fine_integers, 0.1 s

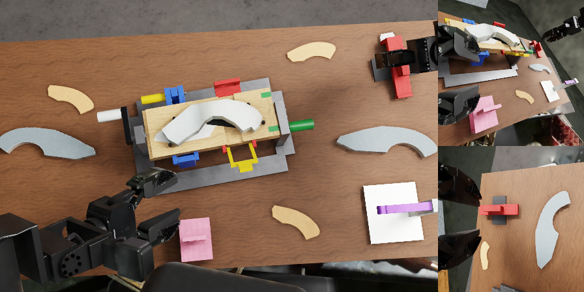R 497 -352 339, 32 4 -95, -12 99 0, 48. L 266 71 344, 36 -67 -65, -88 0 -48, 49. Camera 163 0 1266, 20 -1 -98, -6 -100 0
49734,-35174,33911,-1724,28105,305,4787,26595,7057,34436,17307,-20970,12243,4899

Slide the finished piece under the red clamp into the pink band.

49734,-35173,33909,-1714,28092,313,4926,25370,11614,32177,18288,-19985,10337,4952
